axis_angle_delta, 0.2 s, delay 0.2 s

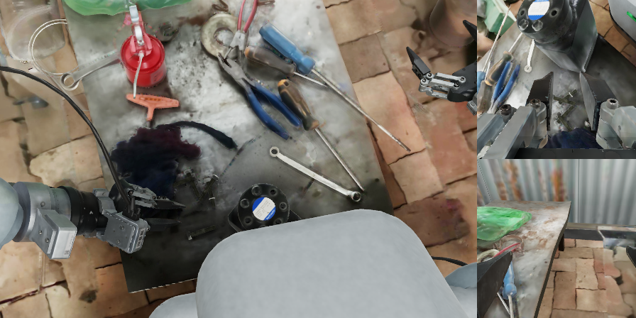R 421 -325 230, 93 27 -25, 27 -96 0, 101. L 222 116 184, -3 -74 -67, -78 43 -45, 24. Camera 60 51 1072, 25 -5 -97, -18 -98 0

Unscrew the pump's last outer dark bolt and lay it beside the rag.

left position: -0.2 -3.4 3.2; rotation: 0.46 -0.48 -0.74 38.5; gripper: 2.5
